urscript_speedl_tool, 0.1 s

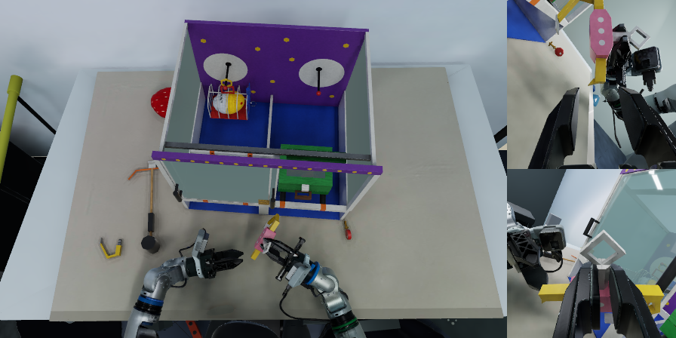R 18 886 176, -85 -25 47, 53 -48 70, 13. L -51 941 153, 98 -7 17, 4 -82 -57, 36. Camera 1044, -1 92 39, 100 1 0

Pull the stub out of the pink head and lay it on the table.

speedl(in_tool([0.000, 0.000, 0.000, 0.00, 0.00, 0.00]), a=5) # right
rq_move(255) # right
speedl(in_tool([0.000, 0.000, 0.000, 0.00, 0.00, 0.00]), a=5) # left
rq_move(146) # left
